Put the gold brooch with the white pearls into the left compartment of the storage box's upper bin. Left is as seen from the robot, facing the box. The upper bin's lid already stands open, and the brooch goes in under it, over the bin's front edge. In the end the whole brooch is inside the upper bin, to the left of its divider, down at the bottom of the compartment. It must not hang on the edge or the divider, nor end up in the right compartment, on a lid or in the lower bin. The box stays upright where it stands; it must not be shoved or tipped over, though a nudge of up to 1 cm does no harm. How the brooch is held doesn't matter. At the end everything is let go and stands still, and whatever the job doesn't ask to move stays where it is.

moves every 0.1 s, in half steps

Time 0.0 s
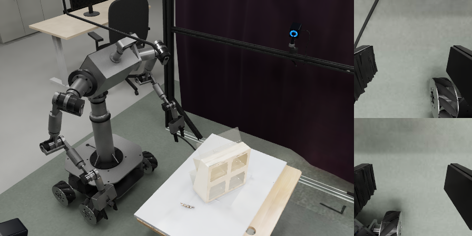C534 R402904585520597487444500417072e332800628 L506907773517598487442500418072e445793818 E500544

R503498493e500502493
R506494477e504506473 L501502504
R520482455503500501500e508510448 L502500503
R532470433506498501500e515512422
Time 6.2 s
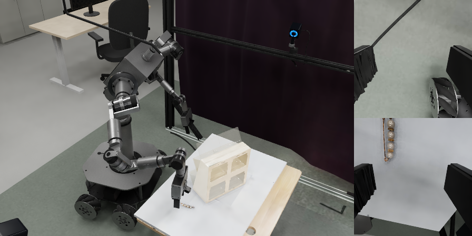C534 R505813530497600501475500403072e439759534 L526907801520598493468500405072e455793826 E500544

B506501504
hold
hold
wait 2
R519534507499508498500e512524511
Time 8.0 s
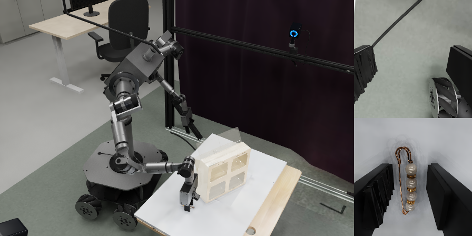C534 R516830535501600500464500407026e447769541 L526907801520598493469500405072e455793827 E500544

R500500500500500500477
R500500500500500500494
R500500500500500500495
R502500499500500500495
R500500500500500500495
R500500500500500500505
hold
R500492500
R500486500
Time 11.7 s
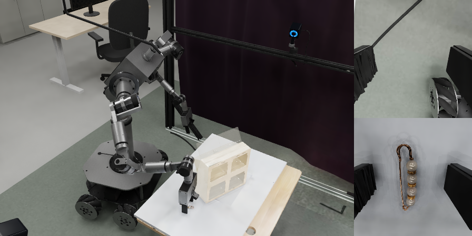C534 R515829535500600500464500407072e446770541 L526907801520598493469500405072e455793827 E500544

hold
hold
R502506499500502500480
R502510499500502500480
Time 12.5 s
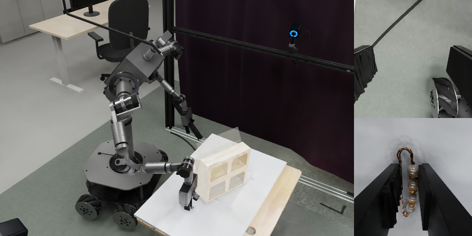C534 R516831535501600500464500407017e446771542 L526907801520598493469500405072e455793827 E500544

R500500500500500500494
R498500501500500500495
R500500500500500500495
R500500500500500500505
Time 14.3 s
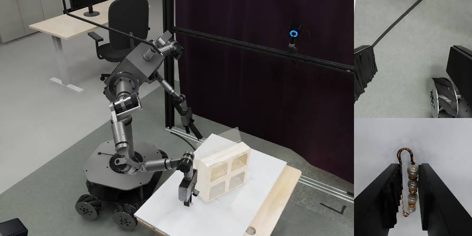C534 R515822534501600499462500407016e447768540 L526907801520598493469500405072e455793827 E500544

R478452463493514496500e473464475
R470428451488518495500e464442465
R469402445484520495500e462418457
R470380450479520494500e462398457
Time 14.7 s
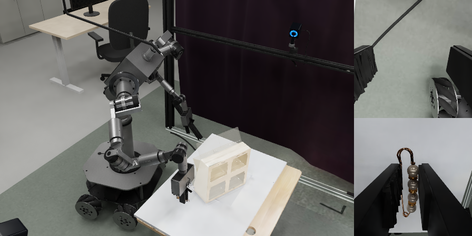C534 R509804524504599489449493414016e441753533 L526907801520598493469500405072e455793827 E500544

R477366467475516493500e472378463
R487356491473510494500e485362471
R498358521472506498500e506352486
R507372556471498502500e531344499
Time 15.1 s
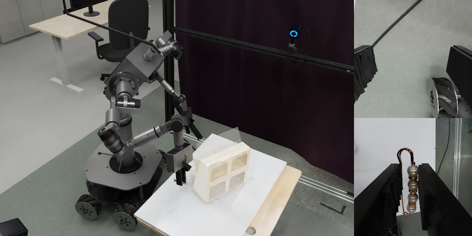C534 R507774526507595470442479421016e439725529 L526907801520598493469500405072e455793826 E500544

R516384585471490502500e551346518
R516414612473486506500e574360536
R511446631474480512500e594376553
R501472638478476515500e604398566
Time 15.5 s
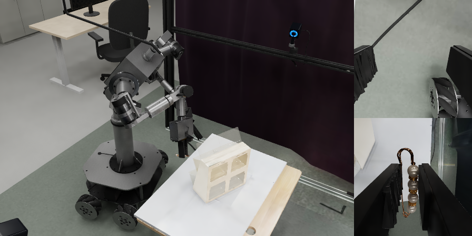C534 R509757551506588453452462421016e455696537 L526907801520598493469500405072e455793826 E500544

R484496632481474519500e609424575
R472512621484474522500e606448580
R463522605486476521500e602468582
R459524586487478519500e588486575
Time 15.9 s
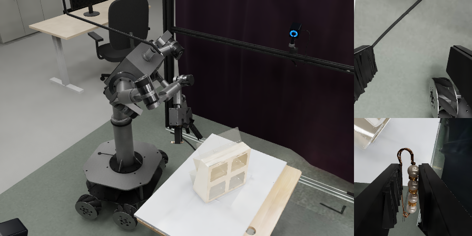C534 R502760576502583444472447420016e476685553 L526907801520598493469500405072e455793826 E500544

R459522565491482517500e572496564
R470518545493488512500e550502547
R482510524496494507500e530502529
R494502508e510500512
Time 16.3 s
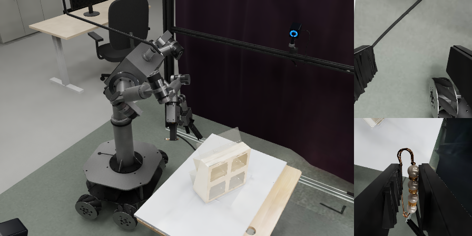C534 R497763584500580441483442421016e486685562 L526907801520598493469500405072e455793826 E500544

hold
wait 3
R509502501499502496500e504500505
R536504502495508485500e516500518
R568506502489516470500e531504534
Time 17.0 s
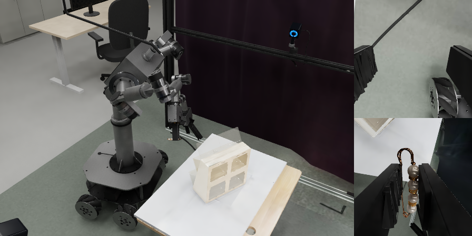C534 R502763585505578438474441423016e489685565 L526907801520598493469500405072e455793826 E500544

R594508507485522457500e545508551
R615510513484524448500e551514564
R627510518486522440500e553520571
R630508523486520435500e553526576
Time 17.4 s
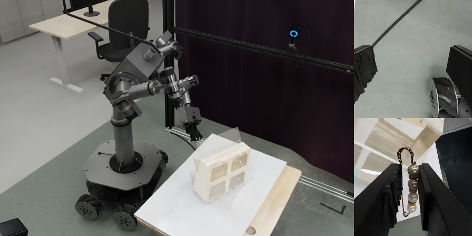C534 R528765587524565428437454438016e499688579 L526907801520598493469500405072e455793826 E500544

R626506530488518435500e549534579
R620504536492512433500e545538578
R602504540496506440500e536536570
R581500540499504448500e527534561
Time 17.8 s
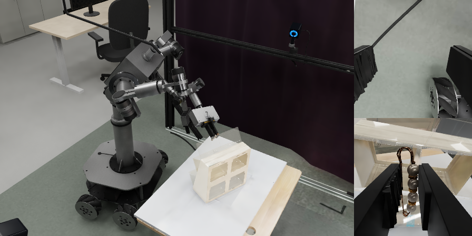C534 R553765595544545422416488446016e508695594 L526907801520598493469500405072e455793826 E500544

R559500534499502463500e519528547
R534500521500500479500e511516528
R511500507500498492500e503506510
hold
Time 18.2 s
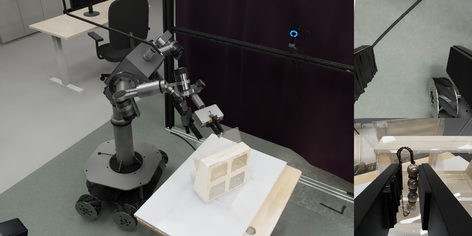C534 R559765599550538422416500446016e510699599 L526907801520598493469500405072e455793826 E500544

hold
hold
hold
R505500494
R509500487
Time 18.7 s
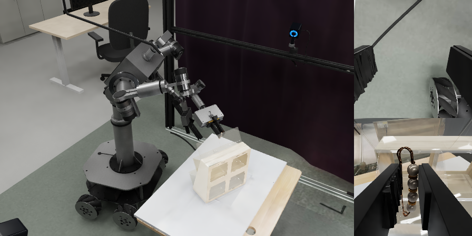C534 R560765598550538422416500446016e510699599 L526907801520598493469500405072e455793826 E500544

R511502482
R514502479498502499500
R513506479
R513510479
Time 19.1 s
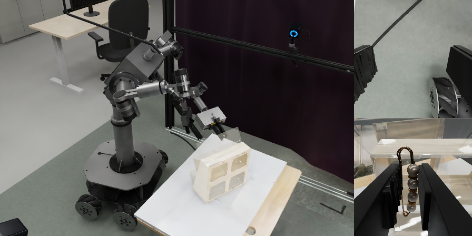C534 R563766594550537421416500446016e510699597 L526907801520598493469500405072e455793826 E500544

R511512480498500499500
R509516483
R510520484
R510518484
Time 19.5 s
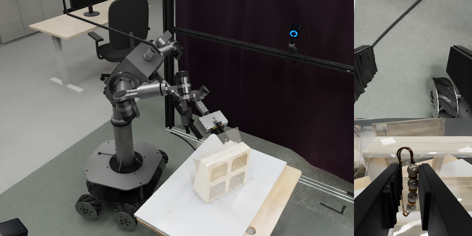C534 R565769590550535421416500446016e510701595 L526907801520598493469500405072e455793826 E500544

R508520485
R507522488
R507522488501500504500
R507522488503500503500
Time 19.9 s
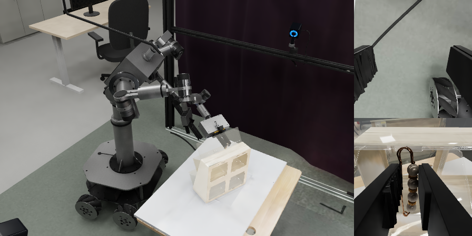C534 R567774587550537421416500446016e511704593 L526907801520598493469500405072e455793826 E500544

R507522488505502503500
R509522487507502504500
R507520488508500506500
R505518488508500506500
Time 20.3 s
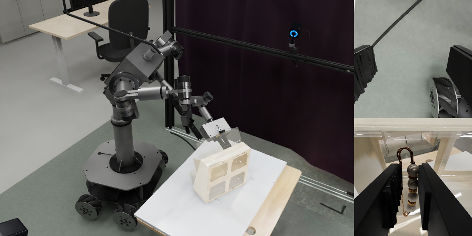C534 R569779584548542423415500447016e510705590 L526907801520598493469500405072e455793826 E500544

R506512492505500503500
R504512493505500503500
R504514493507500504500
R505512490508500506500
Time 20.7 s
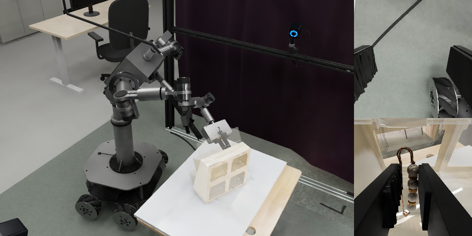C534 R570782583547548425415500447016e510705587 L526907801520598493469500405072e455793826 E500544

R502508493
R503506495505500503500
R505508494506500505500
R504508493505500503500
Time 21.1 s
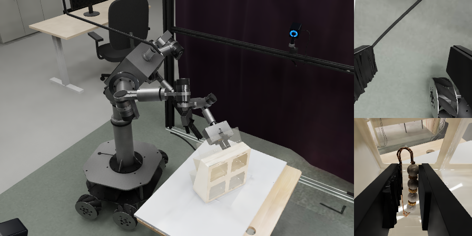C534 R570784581545552427415499447016e509705584 L526907801520598493469500405072e455793826 E500544

R503508495505500503500
R501506496505500503500
R503506497505500503500
R503506497
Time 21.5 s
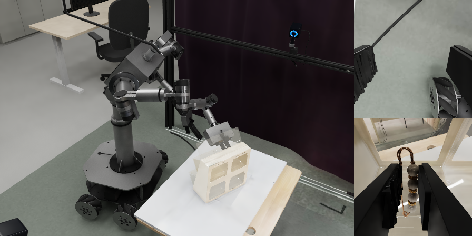C534 R571785580544555429415500447016e508705582 L526907801520598493469500405072e455793826 E500544

R501506496503500503500
R501506498505500503500
R501504498
R501504498503500503500
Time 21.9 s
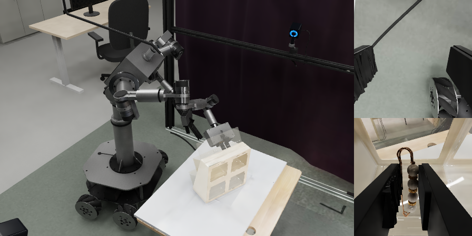C534 R571786580543558431415500447016e508705580 L526907801520598493469500405072e455793826 E500544

R501504498
R501504498502500501500
R501504498
hold
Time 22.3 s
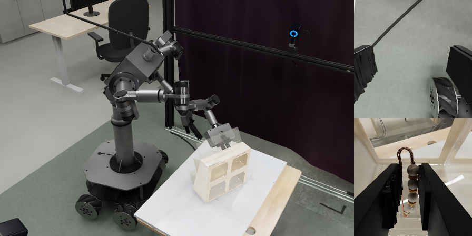C534 R571787579543559432415500447016e507705579 L526907801520598493469500405072e455793826 E500544

R502502499502500501500
R502504499
R501506498502500501500
R502504499503500503500
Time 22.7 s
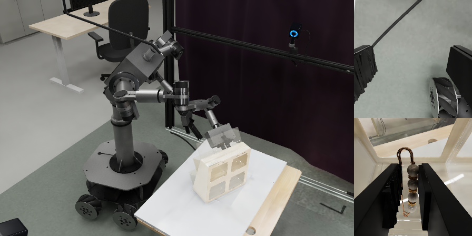C534 R572788579542561433415500447016e507706578 L526907801520598493469500405072e455793826 E500544

R500504500
R499504498502500501500
hold
hold
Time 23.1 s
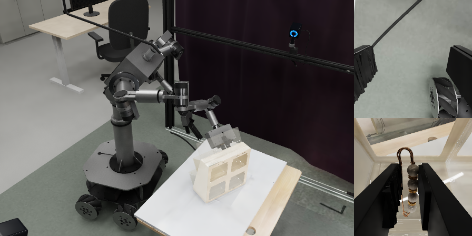C534 R572788578541563434415500447016e506706578 L526907801520598493469500405072e455793826 E500544

hold
hold
R501500502500500500523
R501500502500500500523
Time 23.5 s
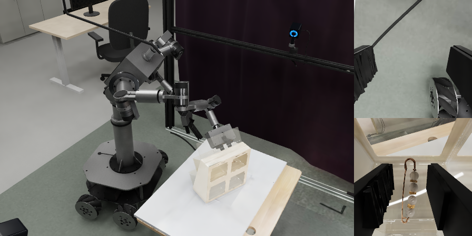C534 R572788579541563434415500447037e506706578 L526907801520598493469500405072e455793826 E500544

R500500500500500500505
hold
hold
hold
R497496505
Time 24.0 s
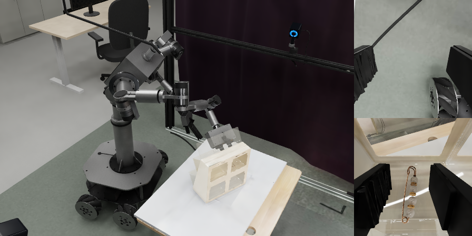C534 R572788579541563434415499447039e506706578 L526907801520598493469500405072e455793826 E500544

R495490510
R492484515
R491482517
R491482519
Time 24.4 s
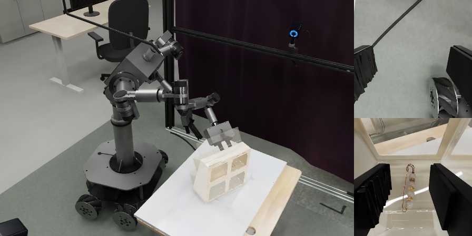C534 R570785581541563434415499447039e506704579 L526907801520598493469500405072e455793826 E500544

R491482517
R491480517
R491480517
R493482517
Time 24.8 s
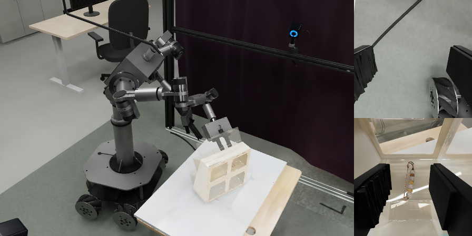C534 R567781585541563434415499447039e506702580 L526907801520598493469500405072e455793826 E500544

R491482517
R491482517
R491482517
R491482517
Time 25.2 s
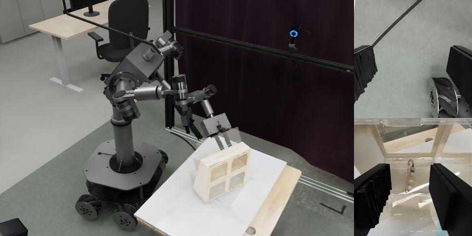C534 R565777589541563434415499447039e506699582 L526907801520598493469500405072e455793826 E500544

R491480517
R491480517
R491482517
R491482517
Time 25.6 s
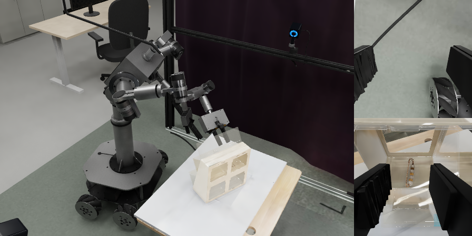C534 R563773592541563434415499447039e506697584 L526907801520598493469500405072e455793826 E500544

R491482517
R495490510
R501498504
hold
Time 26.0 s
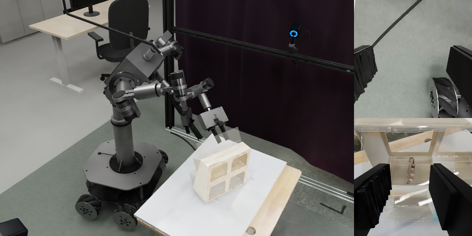C534 R562771594541563434415499447039e506696585 L526907801520598493469500405072e455793826 E500544

hold
hold
hold
hold
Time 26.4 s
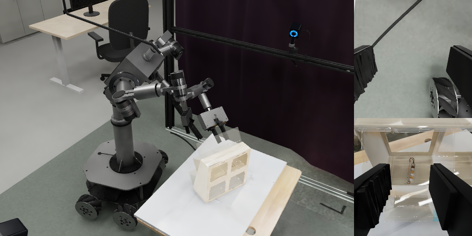C534 R562771594541563434415499447039e506696585 L526907801520598493469500405072e455793826 E500544

hold
hold
hold
hold
